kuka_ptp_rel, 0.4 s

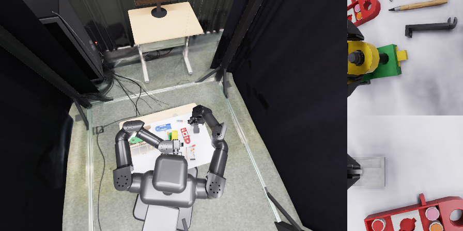R joints -77 -20 101 -44 44 -65 40, 507 -174 42, 0 0 -100, -15 99 0, 5. L joints -83 21 -114 -130 -30 31 -81, 293 -19 117, 25 2 -97, -8 100 0, 52. Camera 66 -6 1294, 38 2 -92, 8 -100 2

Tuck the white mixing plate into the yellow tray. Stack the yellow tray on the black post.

R: GRIP(0.0)
L: PTP_REL {A1 1.34, A2 -0.56, A3 -1.69, A4 1.60, A5 -1.29, A6 0.09, A7 1.50}
L: GRIP(10.5)
